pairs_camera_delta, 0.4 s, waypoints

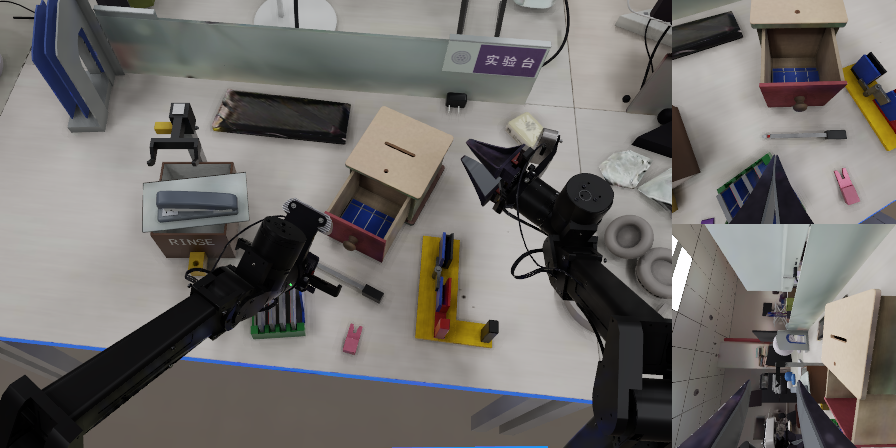R 208 -108 867, -71 -62 33, 1 46 89, 43. L -47 51 898, 33 -18 93, 87 44 -23, 0. Camera 953, -1 -44 -90

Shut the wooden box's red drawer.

R: position x=-1 y=+1 z=+0 rotation rx=+0.1 ry=-0.2 rz=-0.3 grip=+1 | L: position x=+42 y=+2 z=+43 rotation rx=+0.0 ry=-0.4 rz=-0.6
